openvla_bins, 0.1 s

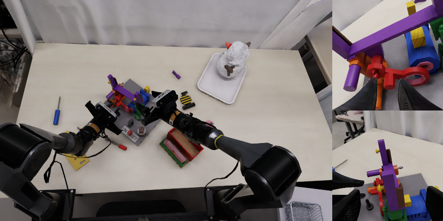R -69 -38 748, -72 -45 53, 69 -57 46, 70. L -208 -10 827, 33 -55 77, 69 69 20, 22. Camera 859, 11 -41 -91

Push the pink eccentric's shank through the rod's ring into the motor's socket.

133 127 133 126 135 128 180 129 124 120 126 130 125 55
